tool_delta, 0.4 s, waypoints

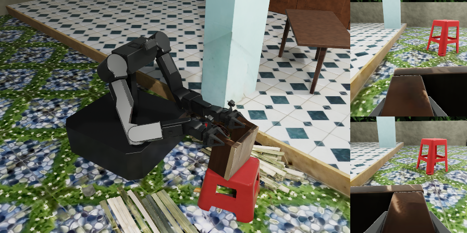R 232 944 1173, 76 -6 -65, -65 0 -76, 38. L 355 951 1321, 76 -4 -64, -64 -2 -76, 38. Base. Camera 1412, 0 56 83, 100 0 0

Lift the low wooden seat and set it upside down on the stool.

R477497497500494500495 L479493501499496502494 B500500499
